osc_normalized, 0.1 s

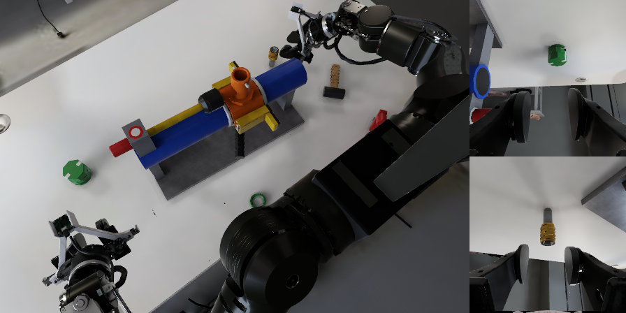R 427 -278 102, 60 37 -70, -52 85 1, 49. L 229 367 221, 71 -4 -71, 6 100 0, 38. Camera -6 206 852, 30 -21 -93, -58 -82 0

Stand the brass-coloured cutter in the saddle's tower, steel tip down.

[-0.003, 0.008, -0.004, 0.002, 0.000, 0.008, -0.16, 0.000, 0.000, 0.000, 0.000, 0.000, 0.000, 0.07]
